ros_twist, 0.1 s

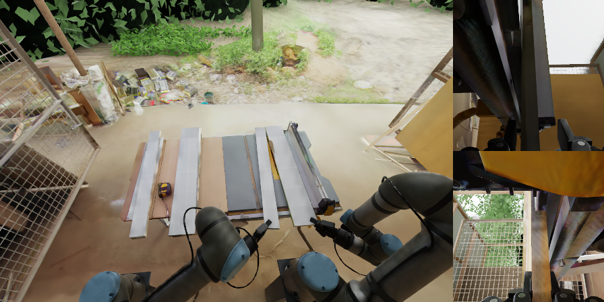R 234 -494 9, 64 77 0, -1 0 -100, 16. L 237 -273 15, 62 -79 0, 0 0 100, 43. Camera -97 -63 970, 66 -3 -75, -8 -100 -2

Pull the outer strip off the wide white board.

right_twist: {linear: {x: 0.000, y: 0.000, z: 0.000}, angular: {x: 0.00, y: 0.00, z: 0.00}}
right_gripper: {position: 0.000}
left_twist: {linear: {x: -0.096, y: 0.024, z: 0.002}, angular: {x: 0.00, y: 0.00, z: 0.13}}
left_gripper: {position: 0.032}
